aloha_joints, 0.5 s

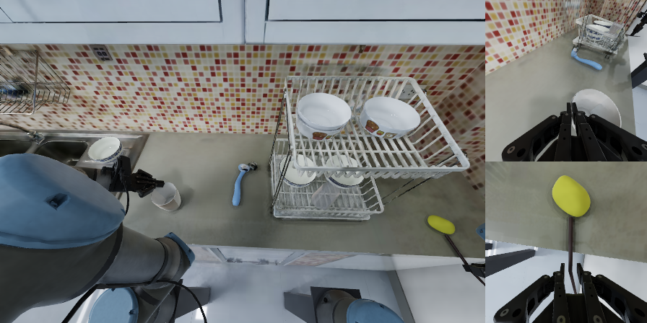R joints -150 -108 -121 -40 98 -70, 162 -788 18, 16 2 -99, 16 -99 0, 29. L joints -34 -87 -133 -77 52 122, 398 361 107, 31 -67 -68, -86 -51 11, 6. Camera 75 -7 758, 57 5 -82, 5 -100 -2
[-0.591, -1.514, -2.322, -1.351, 0.906, 2.130, 0.07, -2.625, -1.877, -2.107, -0.695, 1.702, -1.218, 0.33]

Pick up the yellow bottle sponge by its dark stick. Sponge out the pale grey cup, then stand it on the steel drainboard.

[-0.591, -1.514, -2.322, -1.351, 0.905, 2.130, 0.00, -2.858, -2.033, -2.120, -0.508, 2.198, -1.459, 0.29]
